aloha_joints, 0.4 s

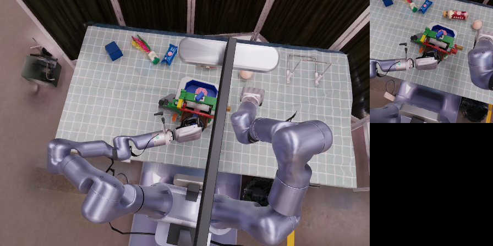R joints 124 -50 -12 -114 -105 -45 115, 383 -159 241, -21 33 -92, 96 -13 -27, 35, tips -29 93 114, -48 121 138, -41 79 80, -55 82 68, -71 77 58. L joints -24 -89 -26 -102 -41 -29 -105, 340 20 171, 77 -11 -63, -13 -99 2, 21, tips 9 101 119, 30 115 147, 33 77 94, 46 80 80, 63 78 73. Camera 20 15 1177, 28 4 -96, 14 -99 0
[-0.422, -1.558, -0.460, -1.774, -0.722, -0.512, -1.824, 0.20, 0.009, 0.101, 0.119, 0.030, 0.115, 0.147, 0.033, 0.077, 0.094, 0.046, 0.080, 0.080, 0.063, 0.078, 0.073, 2.160, -0.876, -0.215, -1.981, -1.834, -0.792, 2.008, 0.35, -0.029, 0.093, 0.114, -0.048, 0.121, 0.138, -0.041, 0.079, 0.080, -0.055, 0.082, 0.068, -0.071, 0.077, 0.058]

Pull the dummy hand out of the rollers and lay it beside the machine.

[-0.399, -1.553, -0.455, -1.802, -0.718, -0.496, -1.808, 0.00, 0.009, 0.101, 0.119, 0.030, 0.115, 0.147, 0.033, 0.077, 0.094, 0.046, 0.080, 0.080, 0.063, 0.078, 0.073, 2.160, -0.876, -0.215, -1.981, -1.834, -0.792, 2.008, 0.41, -0.029, 0.093, 0.114, -0.047, 0.120, 0.138, -0.041, 0.079, 0.080, -0.055, 0.082, 0.068, -0.071, 0.077, 0.058]
